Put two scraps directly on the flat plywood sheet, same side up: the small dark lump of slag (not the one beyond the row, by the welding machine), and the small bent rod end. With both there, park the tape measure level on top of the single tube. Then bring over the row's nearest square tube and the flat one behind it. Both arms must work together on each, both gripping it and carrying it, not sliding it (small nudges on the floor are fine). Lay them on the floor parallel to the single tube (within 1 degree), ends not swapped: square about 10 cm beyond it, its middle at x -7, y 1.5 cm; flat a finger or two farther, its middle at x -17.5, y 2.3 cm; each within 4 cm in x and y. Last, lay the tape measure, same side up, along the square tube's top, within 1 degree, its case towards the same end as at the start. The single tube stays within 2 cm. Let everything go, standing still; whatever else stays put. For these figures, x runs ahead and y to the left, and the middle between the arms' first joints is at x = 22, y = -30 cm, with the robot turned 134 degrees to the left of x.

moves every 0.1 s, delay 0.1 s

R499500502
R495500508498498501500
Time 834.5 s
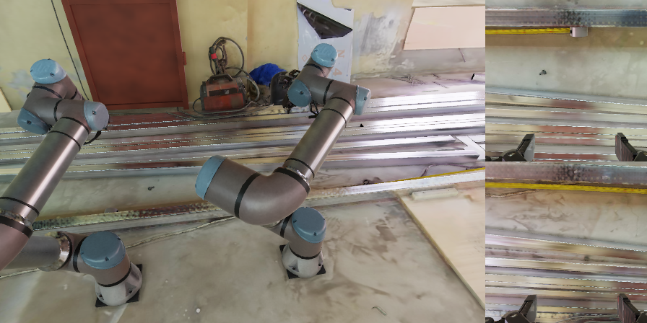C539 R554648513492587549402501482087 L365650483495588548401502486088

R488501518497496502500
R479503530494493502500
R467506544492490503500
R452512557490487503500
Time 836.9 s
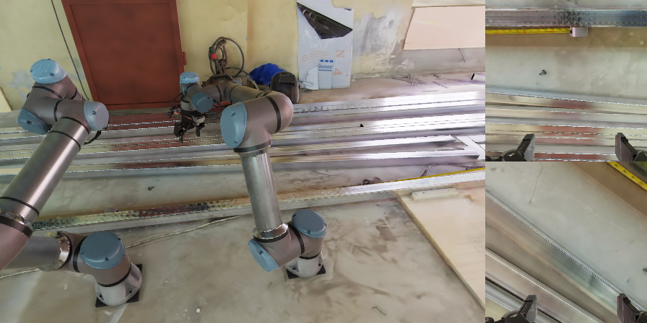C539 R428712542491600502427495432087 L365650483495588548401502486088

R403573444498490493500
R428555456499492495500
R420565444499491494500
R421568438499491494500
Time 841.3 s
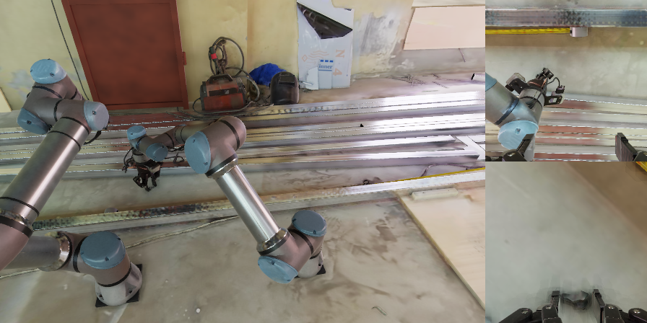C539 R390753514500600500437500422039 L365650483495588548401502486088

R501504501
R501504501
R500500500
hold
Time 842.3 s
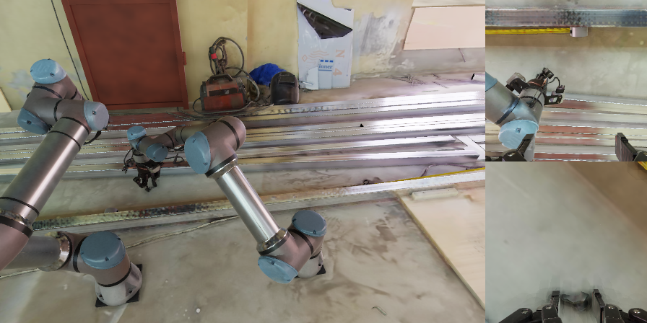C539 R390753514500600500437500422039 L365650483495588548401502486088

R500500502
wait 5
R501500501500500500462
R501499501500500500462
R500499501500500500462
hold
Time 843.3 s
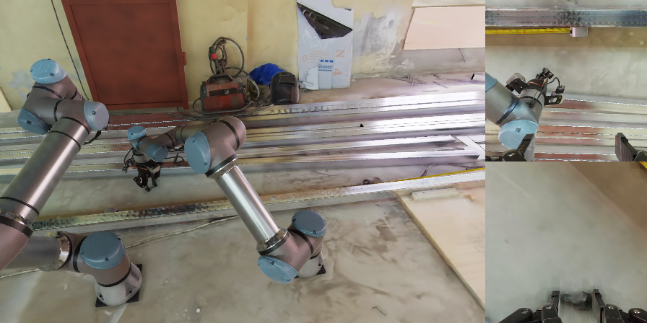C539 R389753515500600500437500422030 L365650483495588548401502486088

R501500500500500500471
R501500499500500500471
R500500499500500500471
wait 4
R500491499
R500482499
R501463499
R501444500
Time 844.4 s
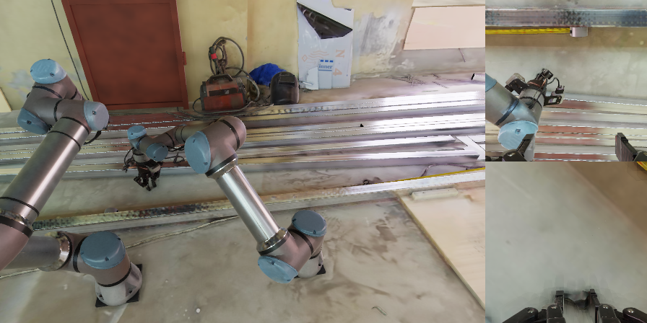C539 R390751515500600499437500422030 L365650483495588548401502486088

R504438499
R508437499
R507452499
R505467499
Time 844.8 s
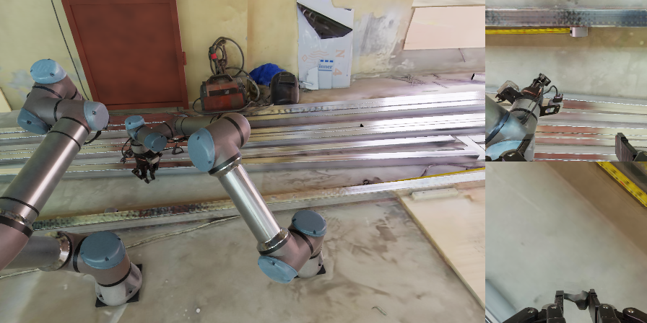C539 R391738514500600499437500422030 L365650483495588548401502486088

R503480500
R501489500
R500494500
hold
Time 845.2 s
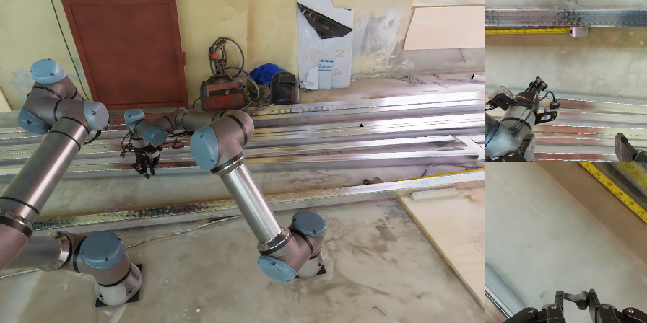C539 R392732514500600500437500422030 L365650483495588548401502486088

hold
R499503500
R499503500
R499503500
R500503500
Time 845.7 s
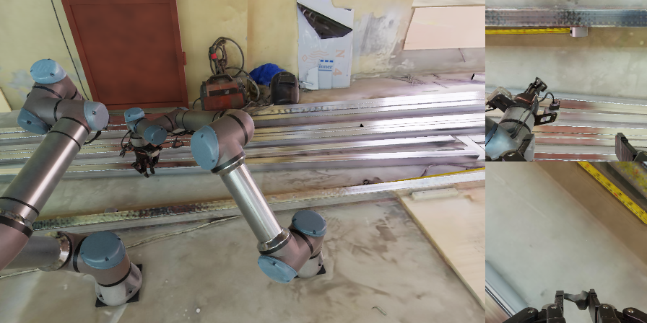C539 R392732514500600500437500422030 L365650483495588548401502486088

R500503500
R500503500
R500502499
hold
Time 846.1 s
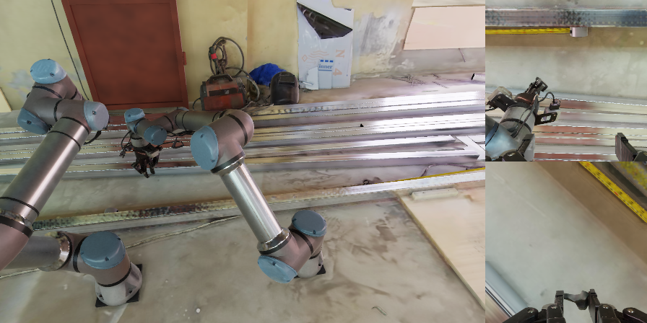C539 R392733514500600500437500422030 L365650483495588548401502486088

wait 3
R503499503
R510499514500501500490
R523499531
R540498552500503500490
R559497573500504500490
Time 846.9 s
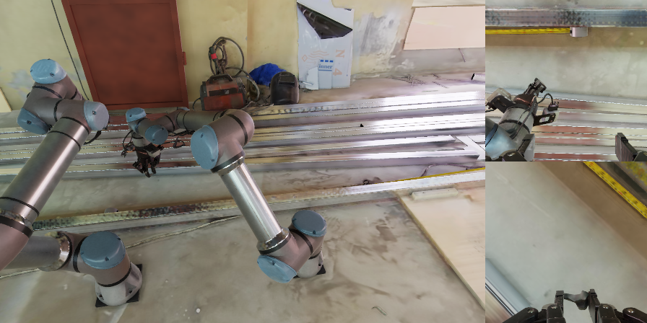C539 R396733521500600499436500423030 L365650483495588548401502486088

R580496592501506500490
R568496576501505500490
R585496586501506500490
R606496595501507500490
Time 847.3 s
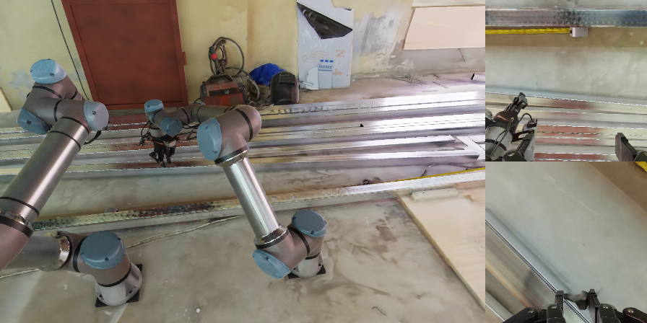C539 R411733538500600500433500426030 L365650483495588548401502486088

R589496578500505500490
R614496589500507500490
R588496565500505500490
R617496576500506500490
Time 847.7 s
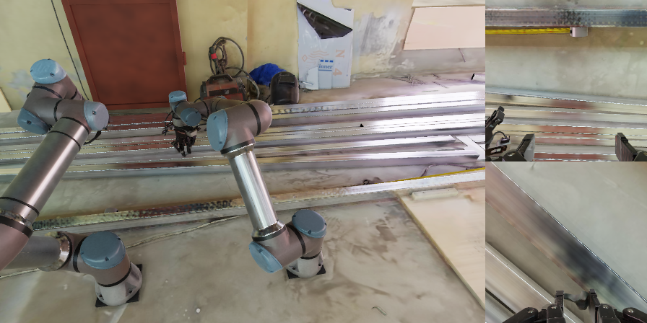C539 R435732559501600500429500429030 L365650483495588548401502486088

R592496557501505501490
R627496568501507501490
R600496551501505500490
R638496560501507500490
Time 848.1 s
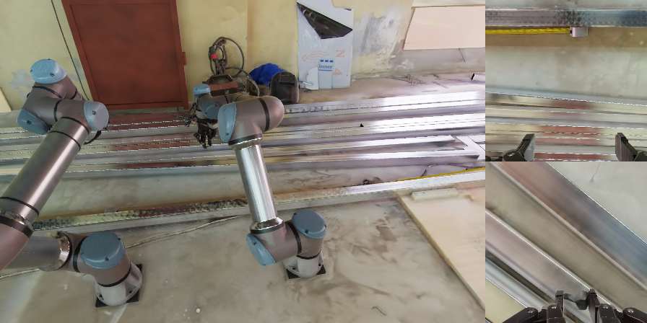C539 R460732575500600500426500433030 L365650483495588548401502486088

R608496544500505500490
R648496549500507500490
R616496535500506500490
R657496536500508500490
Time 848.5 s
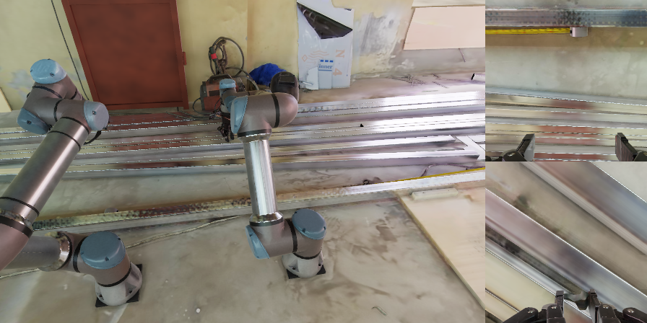C539 R490731587500600500423500437030 L365650483495588548401502486088

R623496525501506500490
R663496521501508500490
R627496513501506500490
R667496505501508500490
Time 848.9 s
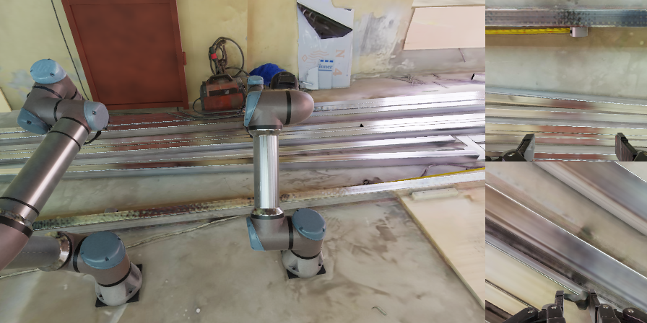C539 R528731594500600500419500442030 L365650483495588548401502486088

R629497501500506500490
R667496488500508500490
R629497488500506500490
R665496472500508500490
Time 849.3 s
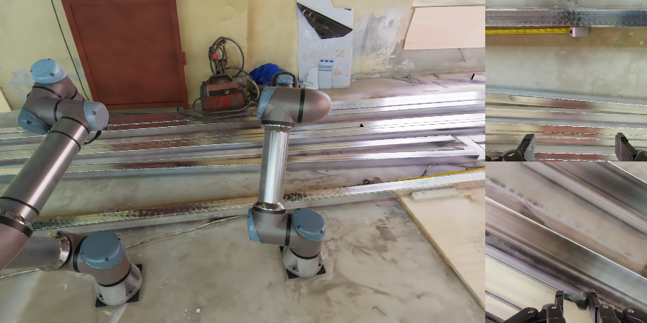C539 R560730594500600500416500446030 L365650483495588548401502486088

R627497475501506500490
R660496456501508500490
R622497462501506500490
R652496441500508500490
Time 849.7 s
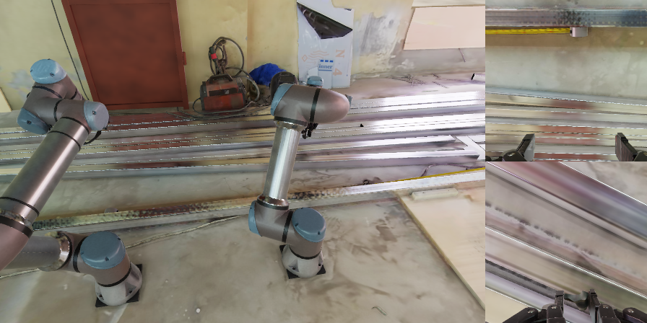C539 R594730588500600500413500451030 L365650483495588548401502486088

R615497451500506500490
R642497428500508500490
R608497441500506499490
R631497417500508499490
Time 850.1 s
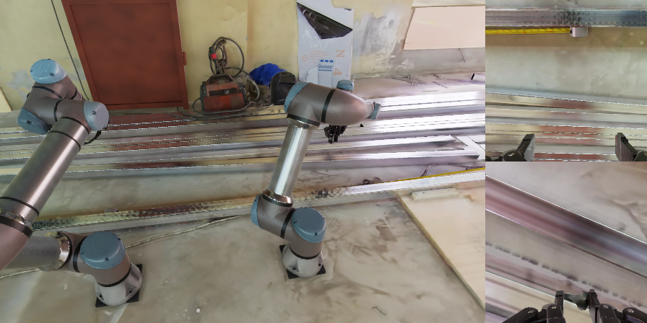C539 R629730572500600500410499457030 L365650483495588548401502486088

R599497434500506499490
R618497409500508500490
R588497428500506500490
R604497403500507500490
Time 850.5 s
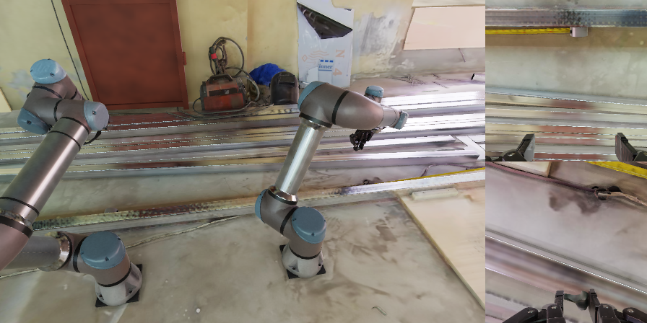C539 R653729556500600499408499462030 L365650483495588548401502486088

R577497424501506500490
R590497400501507499490
R566498422501505499490
R576498400500506499490
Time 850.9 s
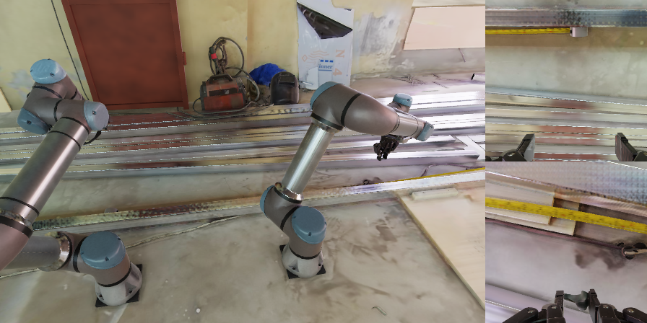C539 R674729536500600500406500467030 L365650483495588548401502486088

R578498383500507500490
R563498403500506500490
R562498391500507500490
R557497387500507500490
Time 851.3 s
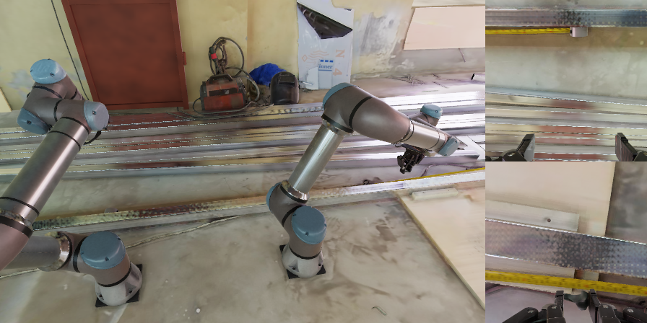C539 R691729512500600500404500472030 L365650483495588548401502486088

R553497382500507500490
R539498407500505500490
R533498413500505499490
R526498423500504499490
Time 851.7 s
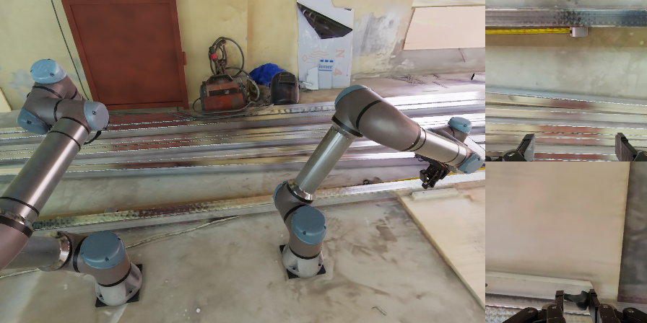C539 R704729485499600500403499477030 L365650483495588548401502486088

R521498432500504499490
R515498446
R510498463
R506498478
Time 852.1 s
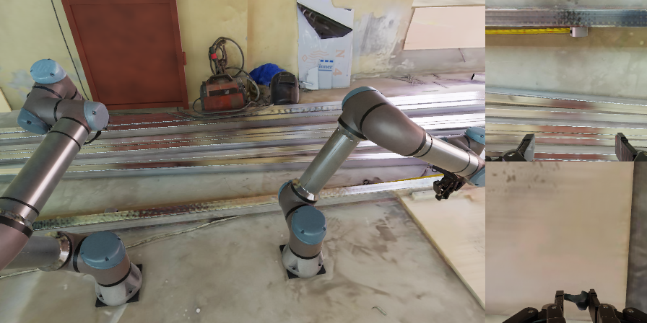C539 R708729471500600500402500480030 L365650483495588548401502486088

R503498488
R502498494
R501499496
R501499498
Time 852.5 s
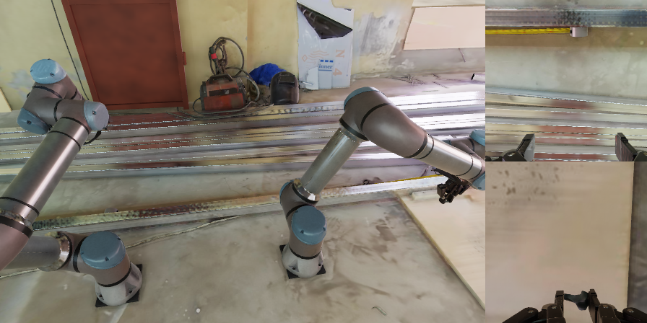C539 R708728469500600500402500480030 L365650483495588548401502486088

hold
hold
R500506500
R499512501
R499518501
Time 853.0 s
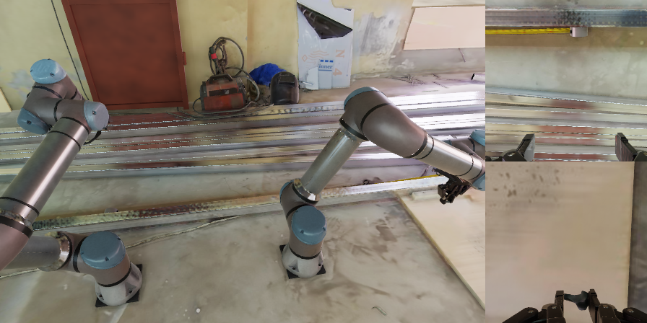C539 R709729469500600500402500480030 L365650483495588548401502486088

R499518501
R499521501
R500522501
R500524501
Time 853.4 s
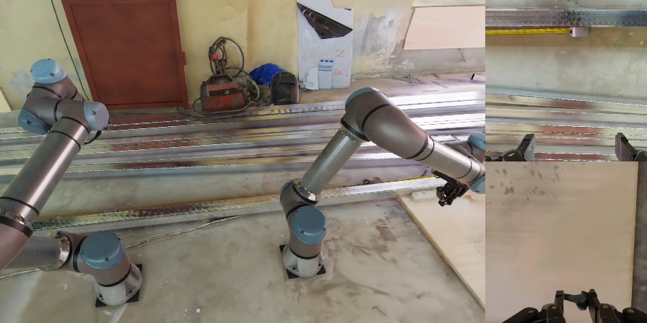C539 R709733469501600500402501480030 L365650483495588548401502486088

R500525501
R499526501
R499523501
R499523501
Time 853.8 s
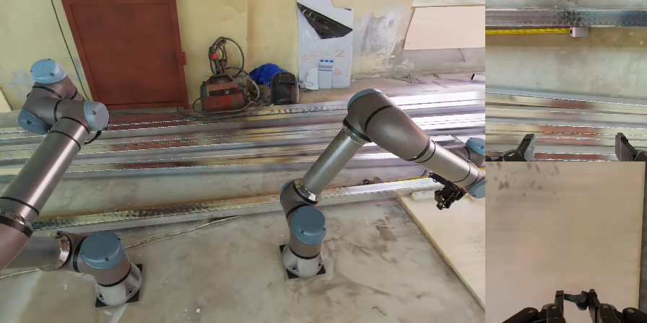C539 R709739469501600500402501480030 L365650483495588548401502486088

R499524501
R499525501
R499524501
R499521501
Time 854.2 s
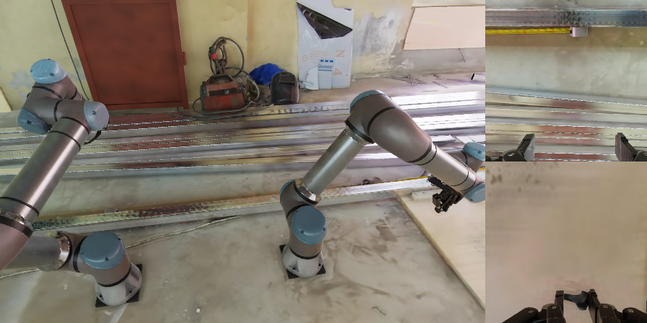C539 R709744469501600500402501480030 L365650483495588548401502486088

R499517501
R499512501
R499508501
R499506501500500501514
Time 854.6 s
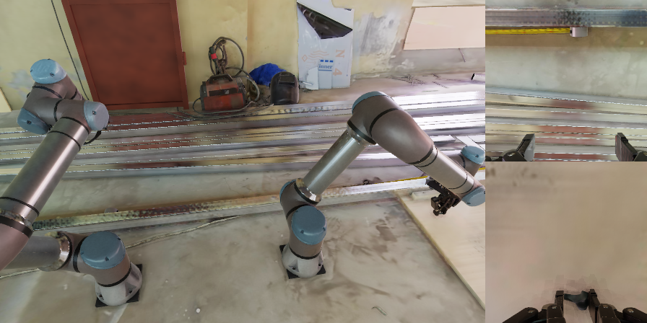C539 R709746469501600500402501480030 L365650483495588548401502486088

R499504501500500501511
R499503501500500501511
R500502501500500500511
R500500501500500500510
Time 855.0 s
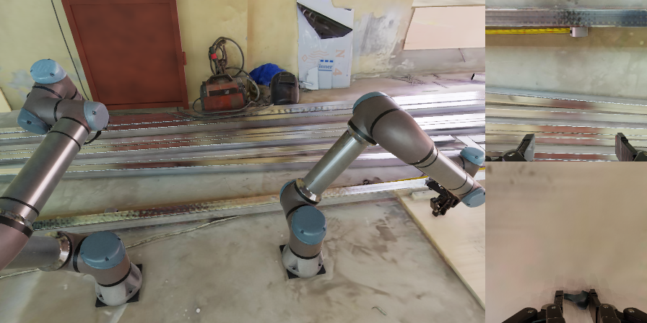C539 R708747469500600500402500480042 L365650483495588548401502486088

hold
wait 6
R500493499
R500487499
R500474499
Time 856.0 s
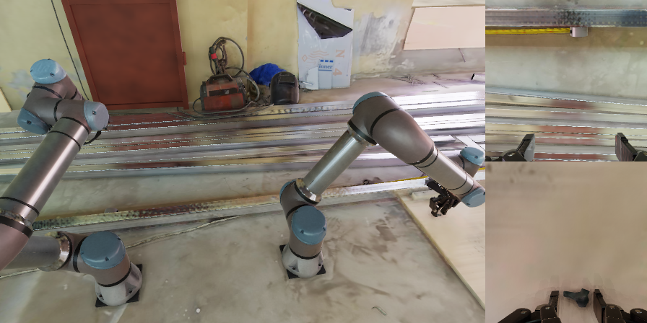C539 R708747469500600500402500480041 L365650483495588548401502486088

R500462499
R500457499
R500456499
R500466500
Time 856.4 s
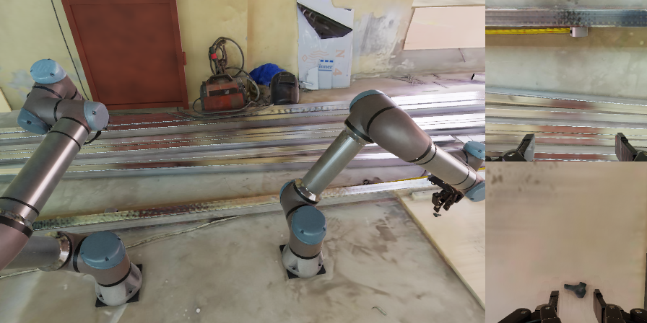C539 R708738469500600500402500480041 L365650483495588548401502486088

R500477500
R500487500
R500494499
R500497499
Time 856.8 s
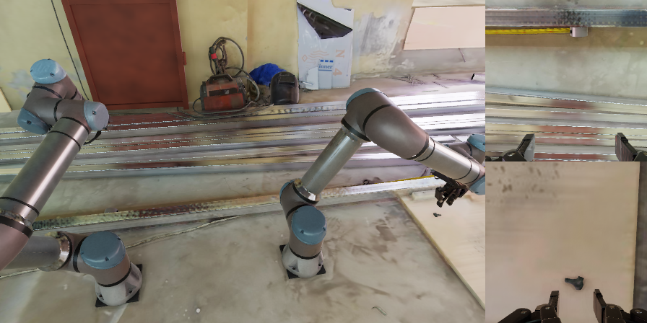C539 R709733469500600500402500480041 L365650483495588548401502486088

hold
hold
hold
hold
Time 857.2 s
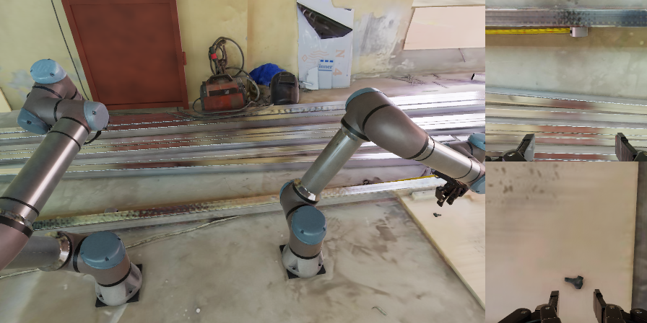C539 R709732469500600500402500480041 L365650483495588548401502486088

hold
R499501497
R498500488
R496499474500498500500
R493497456500497500500
R489495437500495500500
R484494420500494500500
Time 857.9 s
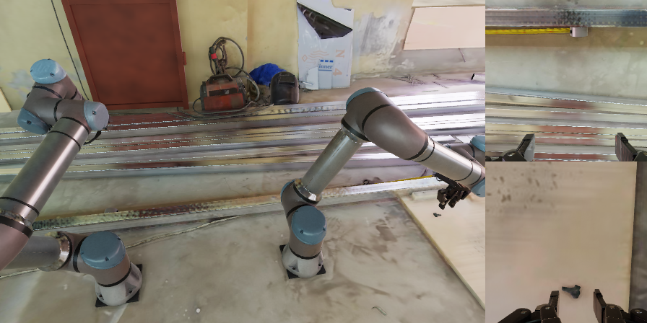C539 R708732462500600500402500479041 L365650483495588548401502486088

R476494405500493500500
R468494394500492500500
R458494385500491500500
R447495381500490500500
